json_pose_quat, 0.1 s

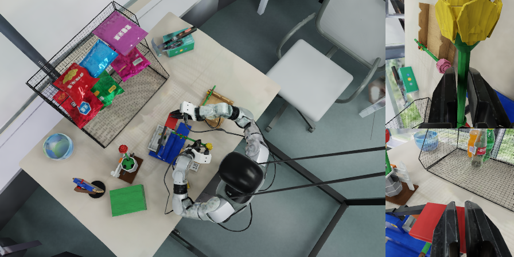R 396 -75 215, 78 53 -33, 56 -83 0, 8. L 239 -64 121, 10 -79 -61, -24 57 -78, 9. Camera 93 189 1331, 17 -23 -96, -80 -60 0
{"right": {"position": [0.396, -0.075, 0.215], "rotation": [0.171, -0.780, -0.239, -0.553], "gripper": 0.008}, "left": {"position": [0.239, -0.064, 0.121], "rotation": [0.009, 0.133, -0.886, 0.444], "gripper": 0.009}}

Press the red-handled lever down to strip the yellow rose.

{"right": {"rotation": [0.172, -0.779, -0.238, -0.553], "gripper": 0.007}, "left": {"position": [0.248, -0.058, 0.111], "rotation": [-0.025, 0.123, -0.899, 0.421], "gripper": 0.000}}
